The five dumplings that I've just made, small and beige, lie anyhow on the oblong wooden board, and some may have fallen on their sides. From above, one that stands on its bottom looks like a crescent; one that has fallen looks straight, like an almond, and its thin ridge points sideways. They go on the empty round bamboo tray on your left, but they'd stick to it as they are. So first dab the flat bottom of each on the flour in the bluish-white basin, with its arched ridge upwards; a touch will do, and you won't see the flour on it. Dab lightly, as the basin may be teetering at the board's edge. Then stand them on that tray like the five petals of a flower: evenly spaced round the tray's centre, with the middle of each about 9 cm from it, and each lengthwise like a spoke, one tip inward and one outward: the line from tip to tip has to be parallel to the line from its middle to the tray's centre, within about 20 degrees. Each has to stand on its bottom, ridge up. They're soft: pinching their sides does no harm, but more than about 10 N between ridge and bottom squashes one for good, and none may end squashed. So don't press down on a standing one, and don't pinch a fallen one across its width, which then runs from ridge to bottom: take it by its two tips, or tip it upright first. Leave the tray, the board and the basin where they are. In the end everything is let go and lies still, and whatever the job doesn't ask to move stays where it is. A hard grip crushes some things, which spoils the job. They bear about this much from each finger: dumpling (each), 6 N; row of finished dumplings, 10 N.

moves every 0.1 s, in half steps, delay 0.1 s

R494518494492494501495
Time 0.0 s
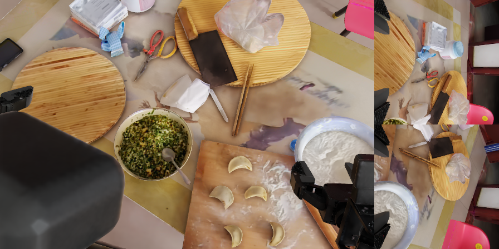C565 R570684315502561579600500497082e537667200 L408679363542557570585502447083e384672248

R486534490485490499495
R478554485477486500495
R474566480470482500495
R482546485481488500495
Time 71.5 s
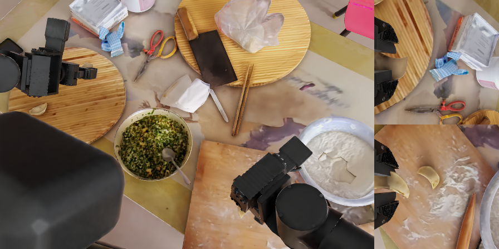C565 R533721296509600504565497424025e586630236 L425726399513581557597500478027e373660297

R453514483501496502500 L482512526502496499500
R445518483 L477518531
R429522474499496503500 L469520537501496502500
R451514481 L479514524
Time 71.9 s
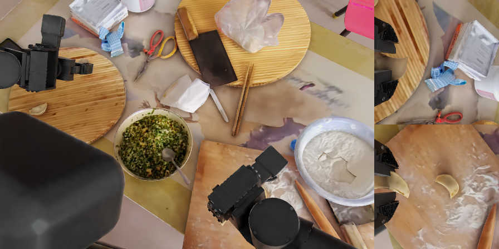C565 R521725292507600504567498426025e582638238 L420730405511581558598500480027e375660300

R460522484499496503500 L486520520500496500500
R462532488e485524516 L489530517
R463534486501498502500e483522519 L490532512500496500500
R471526491 L491526512
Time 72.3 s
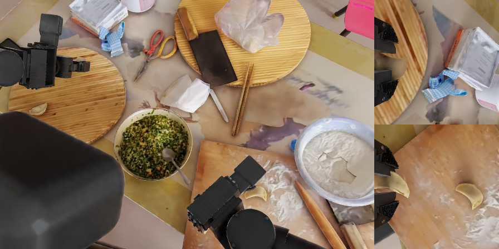C565 R514730290506600505568500427025e578643241 L418734408510581558599500483027e376659301

R479520495500498500500 L494520508500498500500
R490520495 L496514506
R500520500 L501512504
R501518502 L503512501
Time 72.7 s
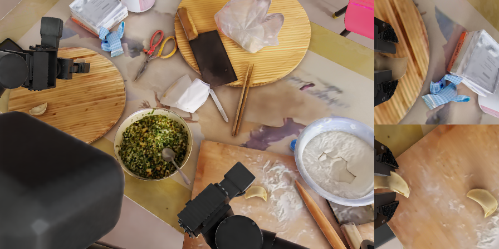C565 R511735288506600505569500427025e576646242 L417738409510581558599500484027e377660302

R501514502502498499500 L501510502
R501510502e502494512 L500508500
R501510502e503494514 L501508502
R502508506 L501508502
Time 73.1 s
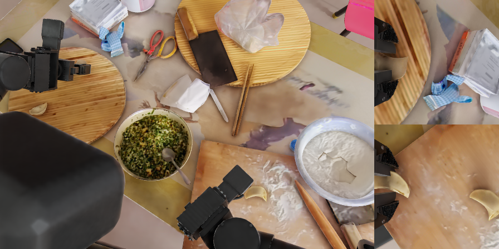C565 R511738288506600506570500428025e576646243 L417739409510581558599500484027e378660302

R501510504 L500508500
R501508502 L501504502
hold
hold
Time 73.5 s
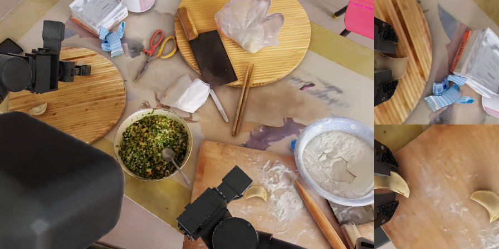C565 R511739288506600505570500428025e576646244 L417741409509581558599500484027e378660302

R501498504
R501498504
R501498504
R501498504
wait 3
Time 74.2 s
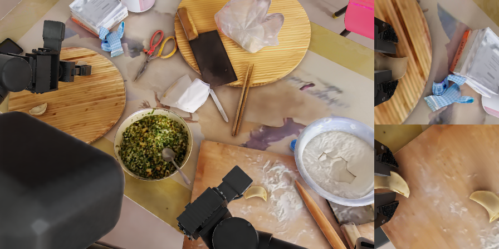C565 R511739289506600506569500428025e576646244 L417741409510581558599500484027e379660302

hold
R500498500500500500525 L500500500500498500525
R500496500500500500525 L500498500500498500525
R500488500500500500519 L499470498500500500520
R502482499500500500508 L501444496500502500508
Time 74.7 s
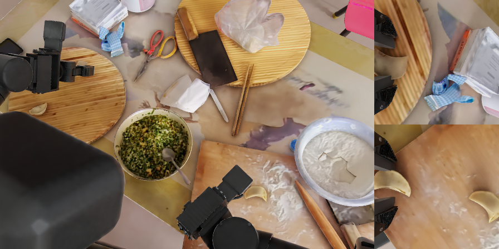C565 R511738289506600506569500428047e576646244 L418739408510581558599500484050e378660301

R502476499 L514440480503506501500
R503474501498502501500 L528452460500508500500
R501474504500504500500e508484510 L537462449498508501500
R501482504e507486513 L519474470
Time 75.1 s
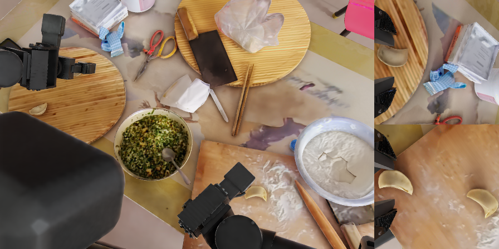C565 R511733290506600506568500427049e577644244 L423728402512581558598501479052e374660299

R504488499500504500500 L524482466500506500500
R506488500498506501500 L532482452500506500500
R507484502498508501500 L541478443499508498500e506520468
R506488504 L528486460497506499500
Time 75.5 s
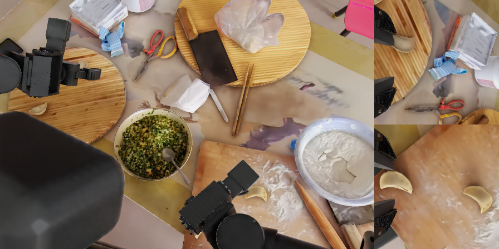C565 R512730290506600505565500424049e578642245 L430723394515581557597500474052e374662295

R506494504500506500500 L525484463500504500500
R508494504500508500500 L533478454501506502500
R510492503500508500500e507486513 L545480441498510501500
R506496500e505484515 L529486462
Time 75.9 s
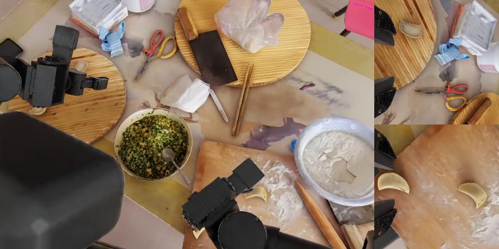C565 R514729291506600505561500421049e579641245 L437719385517581556595501469052e375665291

R508496504500506500500 L527484463499504498500
R510498505500508500500 L534480452500506500500
R512496509500508500500 L545478441500508500500
R508498504 L528486460500506500500
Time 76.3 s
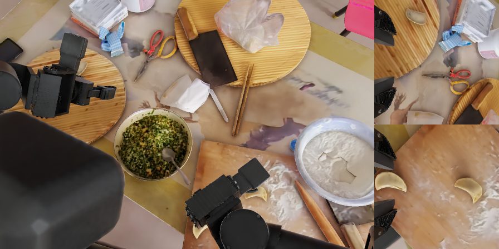C565 R516728292506600504557500418049e580639246 L444715376520581555594501465052e377667287

R511498507500506500500 L530492459497506499500
R516498509500508500500e506486511 L535492449498508501500
R519498512502510499500e507484513 L548488438500510500500
R513498508501506497500 L531494457500506500500
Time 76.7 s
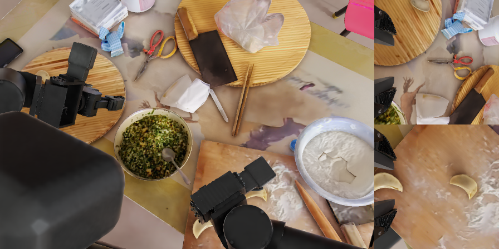C565 R519727294506600505552501415049e580638247 L450713368522581554592501461052e379669284

R510500505500506500500 L533498456497506499500
R516500509498506501500 L537500449498506501500
R524500515500508500500 L549500436500510500500
R517498511502506499500 L533502454500508500500
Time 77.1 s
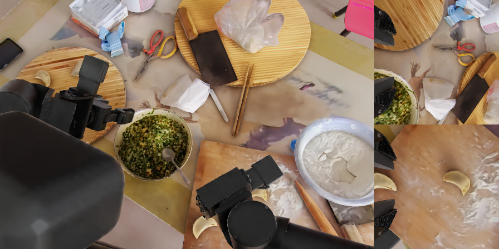C565 R522727296507600504548500412049e582635247 L459712357526581552590500456052e382671281

R516500509500506500500 L531502457498506501500
R519500510500506500500e505486509 L536502451498506501500
R523500517502508499500e505484509 L549502436497510499500e509506484
R517500511 L531502455500506500500e499502492
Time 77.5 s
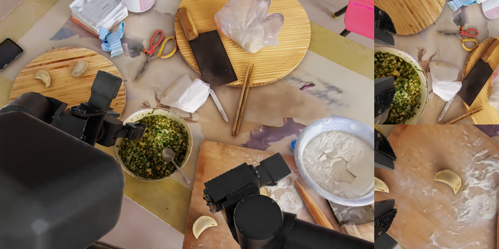C565 R525727298507600504544501410049e582634247 L467712348528581551588499452052e384673277

R515502507499506498500 L531500455500506500500
R518502508499508498500 L535502449501508502500
R519500512500510500500 L548502438498510501500
R513500508500506500500 L531502457
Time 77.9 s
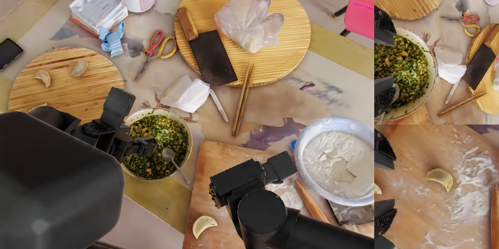C565 R528727299507600503539500408049e583633247 L474712338530582549585500448052e387674275

R514500510500506500500 L531500457500506500500
R519500510500508500500 L535500449501506502500
R522500515502508499500 L547500436500508500500
R517500511 L531500457500506500500e509502495
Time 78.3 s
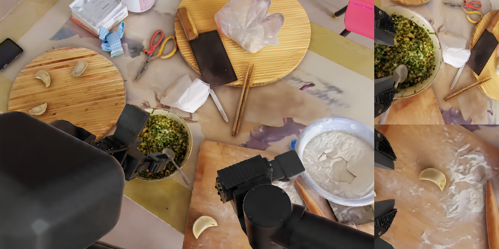C565 R532727301507600503535500406049e583631247 L481712328532582548583500444052e391675272

R517500511500506500500e503488508 L531500457498506501500e508502497
R519502512500508500500e503488508 L538500450500508500500
R524502515499508498500 L548498438499510498500
R517502507 L529500458500506500500
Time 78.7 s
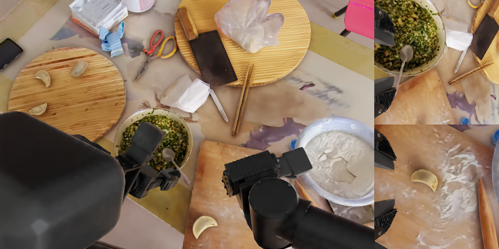C565 R535727303507600502530500405049e584630248 L488712320535582546580500440052e394676270

R517500511502506499500 L531500457500506500500
R517502511500508500500 L538500450500506500500
R521502512500510500500 L545500437498508501500
R513502508500506500500 L529502458498506501500
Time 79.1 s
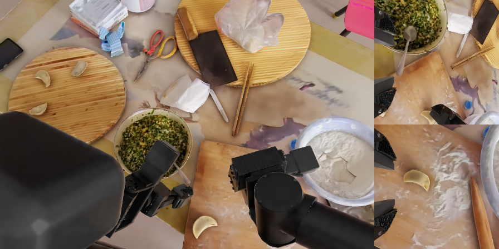C565 R538727306508600502525500403049e584629248 L496712311537582545577500437052e398677267

R513502506500506500500 L531506457498508501500
R513502508500508500500 L537510449501508502500
R519502510500510500500 L545508437500510500500
R511502507500506500500 L529506458498506501500
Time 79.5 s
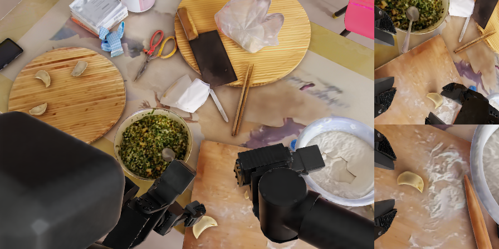C565 R541727307507600501520500402049e584629248 L503713301539582543574500432052e402677265

R510502505500506500500 L524522466498506501500
R510504503500506500500 L523536469500506500500
R510504505499506498500 L520538467501508502500
R508502504500506500500 L515530476501506502500
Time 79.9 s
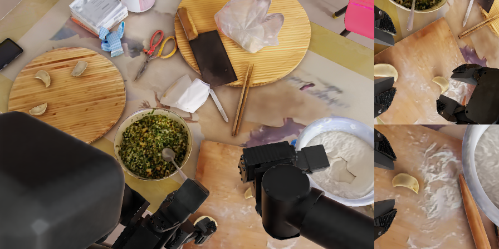C565 R543728308508600501516500401049e584629248 L508719294541582540570500429052e404677264

R505502502 L513522483
R507502502500504500500 L510520486
R504504501 L507518491500502500500e497500516
R505502502 L506516494e497500520
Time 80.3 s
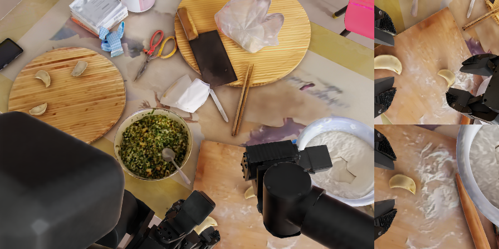C565 R544728309508600501514500401049e584629248 L511723291542582539569499428052e404677264

R503502501500502500500 L501514497
R503502501 L502510493
R503502501 L501510496501502502500
R503502501 L503510497
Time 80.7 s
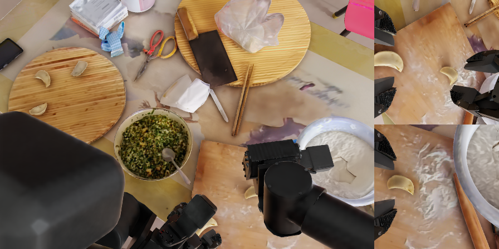C565 R545728310508600501513500401049e584629248 L511726290542582539569499427052e404677266

R503502501 L504510499
R503502501500502500500 L503506497e496498518
Le496498518
hold
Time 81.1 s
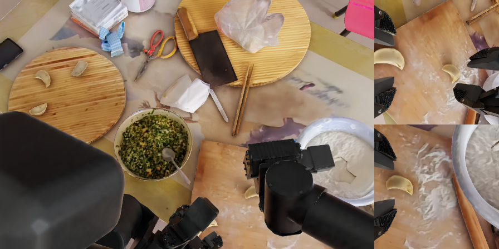C565 R545728310508600501512500401049e584629248 L512727290542582539568500427052e404677268

hold
hold
hold
hold
hold
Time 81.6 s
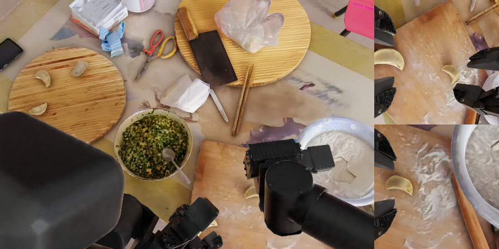C565 R545728310508600501512500401049e584630248 L512727290542582539568500427052e404677269

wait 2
R497518499500500500495 L499520503500498500495
R497532497500500500495 L498534505500494500495
R497536492498500501495 L497536503500492500495
R498526494498500501495 L499524498500496500495
R499520496499500498495 L501520496500498500495
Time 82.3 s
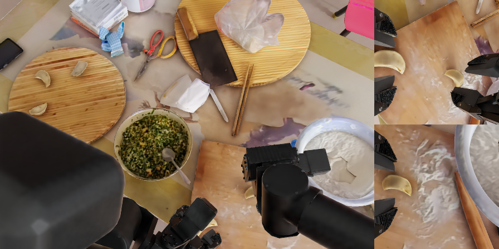C565 R545734310508600501512500401044e583632249 L511733291540582541571500430046e403677268

R499518496499500498495 L501518497500498500495
R501516497500500500495 L501516497500500500495e497498516
R502514499500500500495 L503512497499500498495e498498518
R501512497500498500495 L501510502500500500495
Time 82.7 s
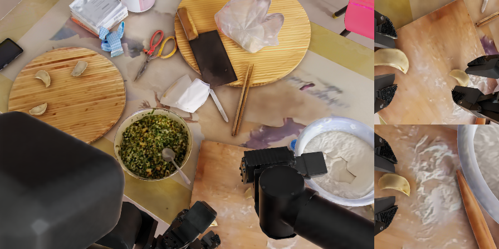C565 R545737309508600501512500401037e582633249 L511737291539582541572500431039e403677269

R499512498500498500495 L500510500500500500495
R501512497498500501495 L504508499500500500495
R499510498500500500495 L502508499502500499495
R500506500500500500495 L503504501501500497495
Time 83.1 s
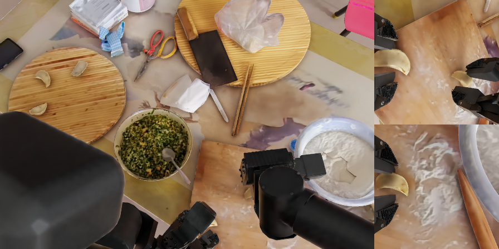C565 R544739309508600501512500401032e582634250 L511739291539582541573500431034e403677270

R500502500500500500495 L500502500500500500495e500498511
R500500500500500500495 L500502500500500500495e501500510
R500500500500500500495 L503500501500502500495
R500500500500500500495 L503500501500502500495
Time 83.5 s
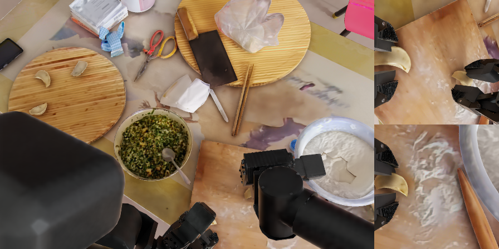C565 R545740309508600501512500401026e581634250 L511739291539582541572500431028e403677271

R500500500500500500495 L503498501500500500495
R499500498500500500495 L503498501500500500495
R499500498500500500495 L500500500500500500495
R500500500500500500495 L500500500500500500495
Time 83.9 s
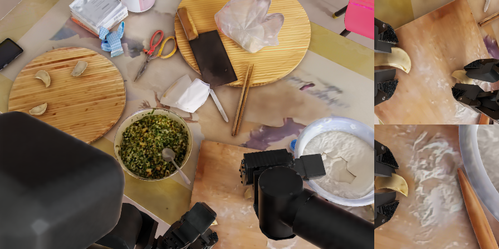C565 R544740309508600501511500401024e582634250 L511739291539582541572500431025e403677271

R500500500500498500508 L500500500500500500495
R500486500 L500486500500500500508
R500472500 L500472500
R501446502 L503446501
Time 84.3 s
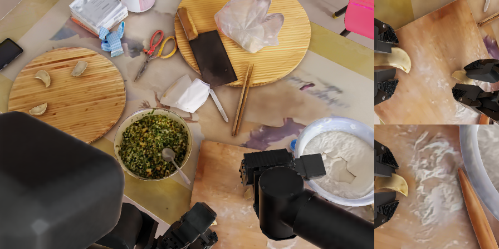C565 R544737309508600500512500401024e582633249 L511736290539582541572500431025e403677271

R501428504 L503428501
R501452508 L504450501
R501484508 L504484501
hold
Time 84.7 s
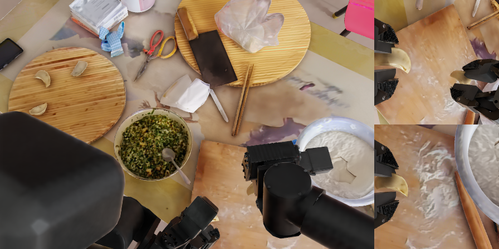C565 R544729309508600501512500401024e584629247 L511727291540582541572500431025e404677271

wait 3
R517478505499498498500 L493488505499498498500
R532456508497496499500 L486474509499494498500
R543444514499494498500 L481468513497492497500
R546444515499494498500 L483466512496490495500
